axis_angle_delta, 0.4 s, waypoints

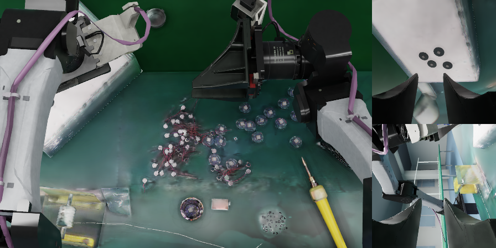R 456 22 176, -1 100 -1, -2 -1 -100, 33. L 507 249 109, 27 0 -96, -89 -39 -25, 38. Camera 166 51 945, 29 -1 -96, -1 -100 1

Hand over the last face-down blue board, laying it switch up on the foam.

right position: 0.0 0.0 0.0; rotation: 0.04 -0.19 -0.98 0.1; gripper: 3.2
left position: -0.1 0.0 1.3; rotation: -0.31 -0.95 -0.01 1.6; gripper: 3.8
